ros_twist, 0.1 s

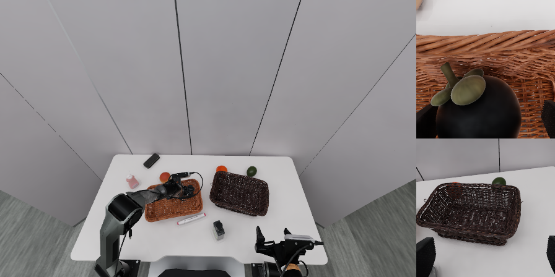R 116 -289 282, 89 3 -46, -2 -100 -10, 100. L 366 100 42, 31 -4 -95, 16 -98 9, 94. Camera -64 -50 1000, 66 0 -75, 1 -100 1

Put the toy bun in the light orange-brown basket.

right_twist: {linear: {x: 0.000, y: 0.000, z: 0.000}, angular: {x: 0.00, y: 0.00, z: 0.00}}
right_gripper: {position: 0.100}
left_twist: {linear: {x: 0.000, y: 0.010, z: 0.080}, angular: {x: -0.04, y: 0.00, z: 0.01}}
left_gripper: {position: 0.099}
